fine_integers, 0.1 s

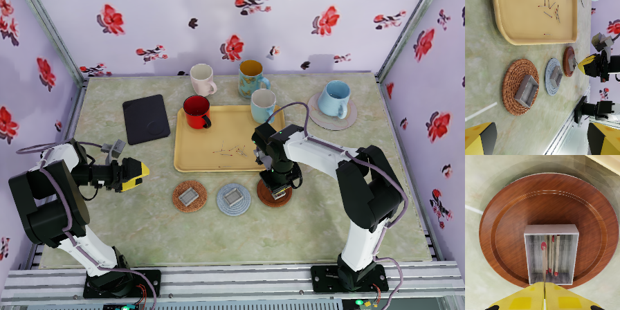R 252 -130 48, -7 -3 -100, 45 -89 -1, 0. L 269 262 117, 19 -86 -47, -6 -49 87, 68. Camera -158 16 955, 51 -1 -86, -2 -100 0
25192,-13036,4848,30466,7191,-1229,46,26880,26181,11655,20696,557,2404,6764

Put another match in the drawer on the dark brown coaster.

25309,-13030,3688,30308,7289,-1832,0,26864,26171,11646,20695,556,2403,6762
